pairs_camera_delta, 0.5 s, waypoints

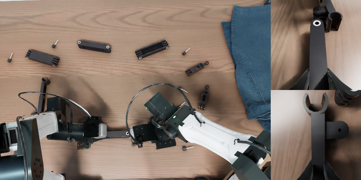R 59 160 878, -31 38 87, -21 -92 33, 11. L -101 152 885, 82 17 55, 4 94 -35, 19. Camera 907, -2 -34 -94

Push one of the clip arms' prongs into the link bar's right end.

R: position x=-11 y=-2 z=-6 rotation rx=+1.1 ry=+0.1 rz=+0.9 grip=-11 | L: position x=+0 y=+0 z=+0 rotation rx=+0.0 ry=+0.0 rz=+0.2 grip=-8
